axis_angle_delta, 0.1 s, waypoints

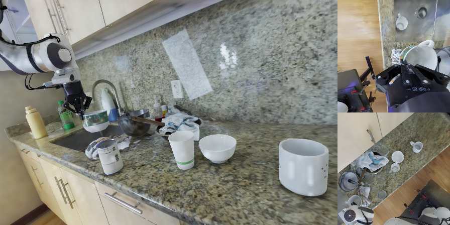R 561 346 366, 7 13 -99, 97 -22 4, 4. Camera 89 -351 499, 86 45 -25, 42 -89 -18

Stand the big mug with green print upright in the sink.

position: 4.4 4.6 0.4; rotation: 0.30 -0.81 -0.51 3.2; gripper: 0.0
